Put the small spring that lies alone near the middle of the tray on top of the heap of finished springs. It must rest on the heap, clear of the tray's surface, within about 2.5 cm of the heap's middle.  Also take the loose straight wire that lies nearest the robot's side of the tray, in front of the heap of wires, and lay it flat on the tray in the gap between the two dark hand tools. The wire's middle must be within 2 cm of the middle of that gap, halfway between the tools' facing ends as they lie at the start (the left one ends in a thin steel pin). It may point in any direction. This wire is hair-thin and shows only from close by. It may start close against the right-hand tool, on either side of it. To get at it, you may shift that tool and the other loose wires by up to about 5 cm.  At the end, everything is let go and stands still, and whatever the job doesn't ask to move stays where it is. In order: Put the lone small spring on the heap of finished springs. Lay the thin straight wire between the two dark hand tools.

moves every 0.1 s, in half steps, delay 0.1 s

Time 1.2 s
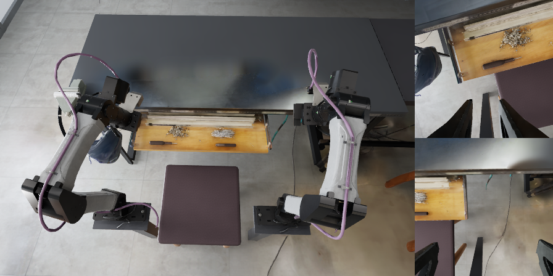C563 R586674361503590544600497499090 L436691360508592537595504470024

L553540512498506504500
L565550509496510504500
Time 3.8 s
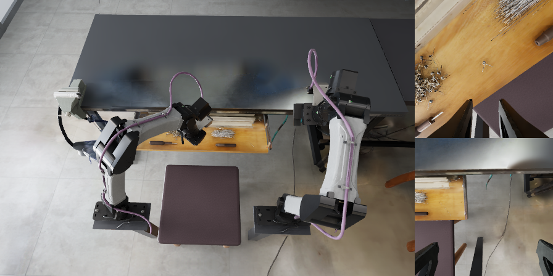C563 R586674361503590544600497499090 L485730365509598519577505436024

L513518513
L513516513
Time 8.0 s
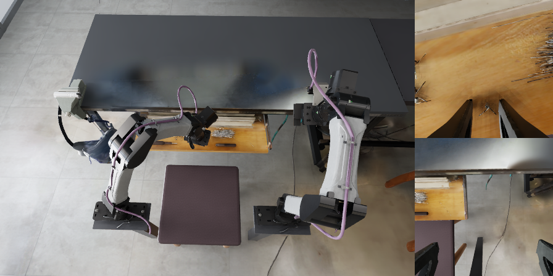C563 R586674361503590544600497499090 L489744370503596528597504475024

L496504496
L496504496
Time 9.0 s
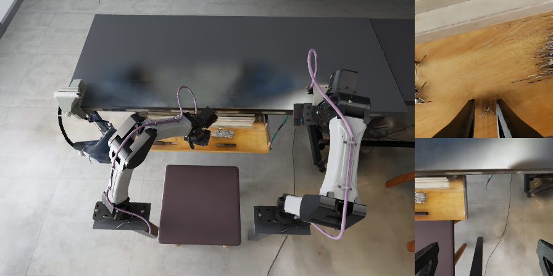C563 R586674361503590544600497499090 L489744370503596529597504475019

L496504494496500502494
L498504494496500500494
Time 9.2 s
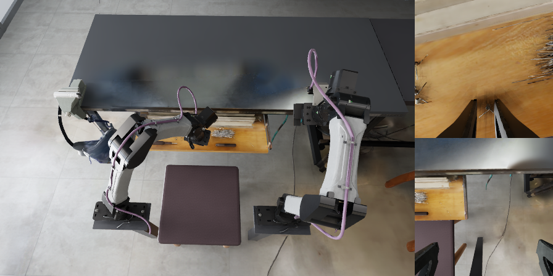C563 R586674361503590544600497499090 L489744370503595530597504475014

L498504494496500500495
L498504494496500500495
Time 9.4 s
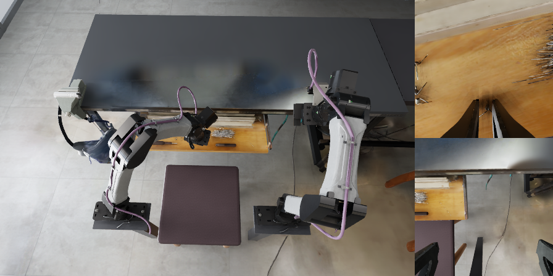C563 R586674361503590544600497499090 L489744370503595530597504475010

L498504494496500502495
L500504494496500502495
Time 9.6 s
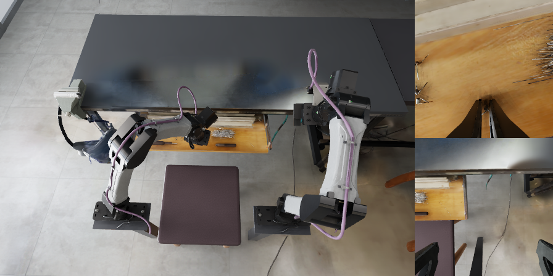C563 R586674361503590544600497499090 L489744370503595530597504475005

L500490496496500500495
L498480498
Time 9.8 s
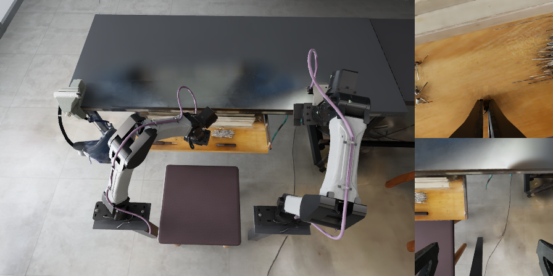C563 R586674361503590544600497499090 L489744370503595530597504475004

L482462501508500497500
L468446502518500495507
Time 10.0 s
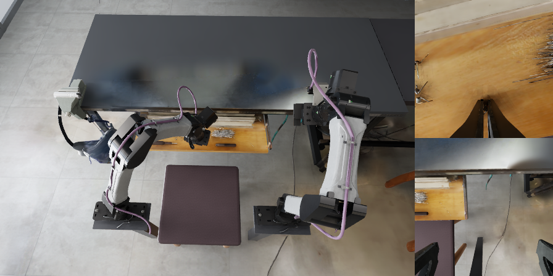C563 R586674361503590544600497499090 L489744370503596529597504475004

L448438506529502492500
L448432524539502489500
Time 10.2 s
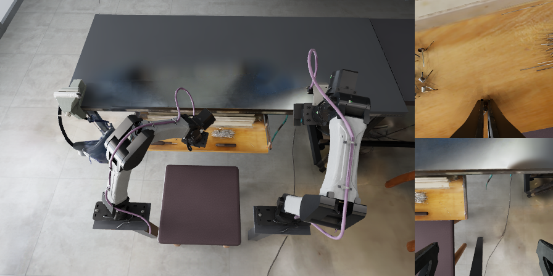C563 R586674361503590544600497499090 L483744365502596528597506475004

L467430547545500485500
L482432557547500485500
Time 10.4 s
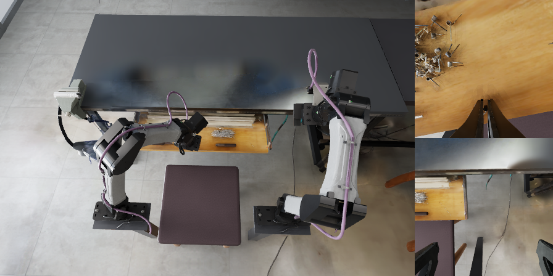C563 R586674361503590544600497499090 L477743364503594533597506475004

L490438557545502485500
L490442553541502487500
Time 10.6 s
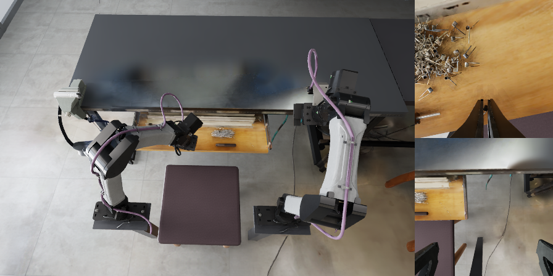C563 R586674361503590544600497499090 L475742365505592538597505475004

L494442553539500487500
L500440552537500487500
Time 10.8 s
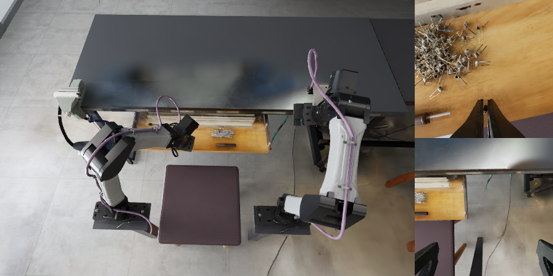C563 R586674361503590544600497499090 L472742366506591542597505475004

L502440548535500487500
L499442546533500490500
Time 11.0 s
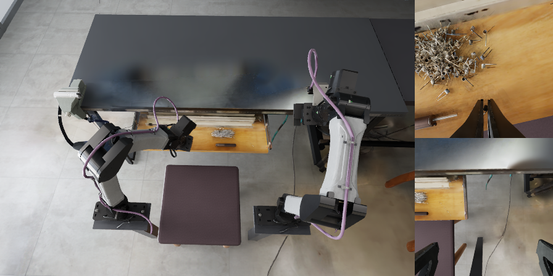C563 R586674361503590544600497499090 L471742367507589545597505475004

L497442546533500490500
L497444544531498490500
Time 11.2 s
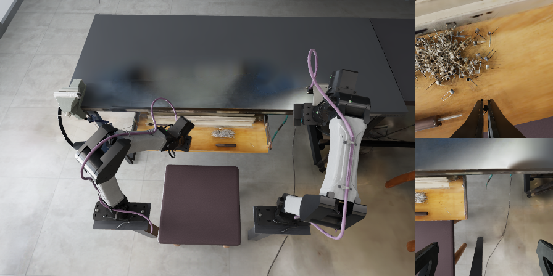C563 R586674361503590544600497499090 L470741367508588547597505475004

L503444542529498490500
L509444541527498490500
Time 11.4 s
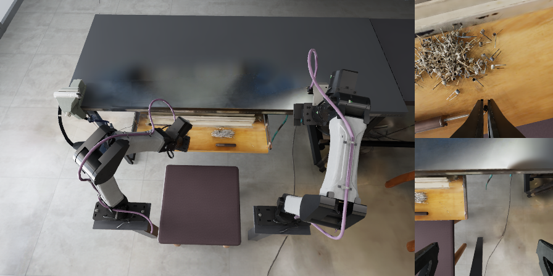C563 R586674361503590544600497499090 L469741367508587549597505475004

L513444541525500492500
L511446539523498492500
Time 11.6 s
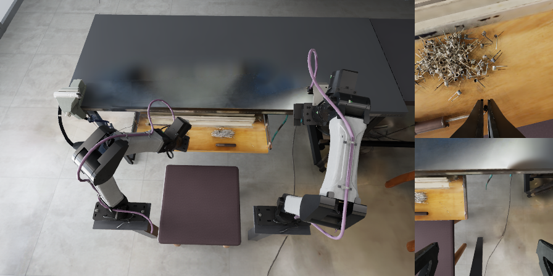C563 R586674361503590544600497499090 L469741368509586550597505475004

L511448537522498492500
L511448537522498492500
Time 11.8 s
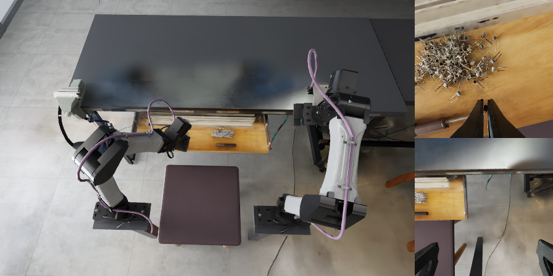C563 R586674361503590544600497499090 L469740368509586551597505475004

L510454533520498493500
L508466525514498495500
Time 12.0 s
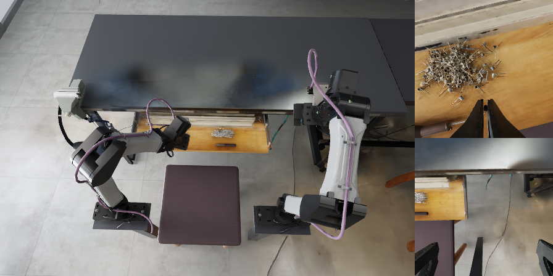C563 R586674361503590544600497499090 L470737371510583555597504476004

L507482516508500497500
L505492510
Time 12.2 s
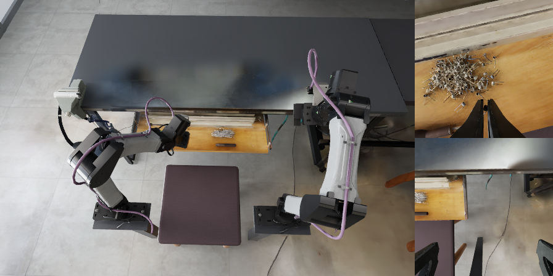C563 R586674361503590544600497499090 L470736372511581557597504476004

L504494506
L504496504
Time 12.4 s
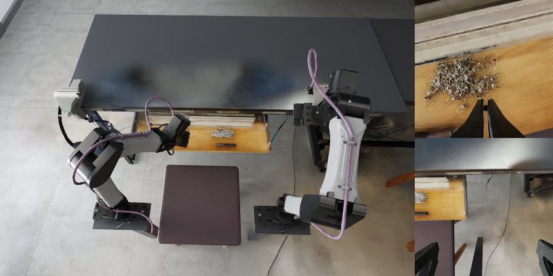C563 R586674361503590544600497499090 L470735373511581558597504476003

hold
hold
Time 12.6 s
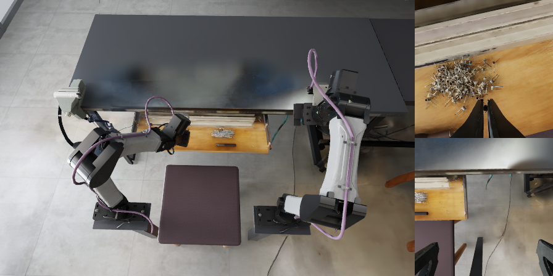C563 R586674361503590544600497499090 L470735373511581558597504476003

hold
L500502498
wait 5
L500502498
L485506513506500498500
L474508528514500497500
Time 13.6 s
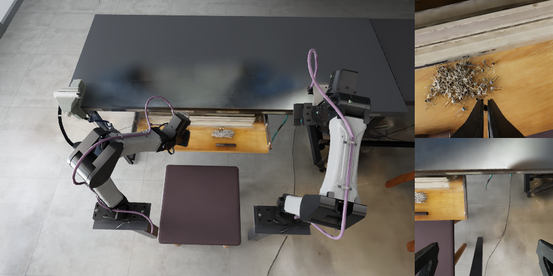C563 R586674361503590544600497499090 L470734374511580559597504476003

L474510526514500497500
L478516522514502497500
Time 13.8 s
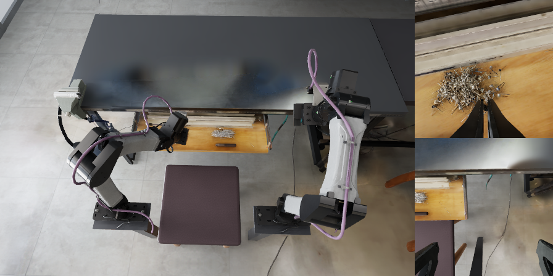C563 R586674361503590544600497499090 L467735377511578562597504478003

L484514521516504495500
L484516521516504495500
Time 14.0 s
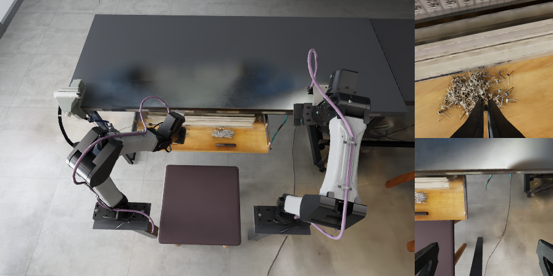C563 R586674361503590544600497499090 L466735379512575565597504478003

L487518515510504497500
L495522508506506498500
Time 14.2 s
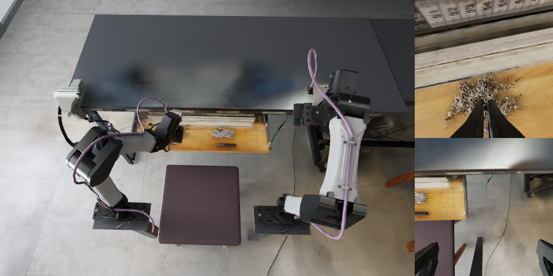C563 R586674361503590544600497499090 L464735381512573568598504479003

L496526504
L494534500
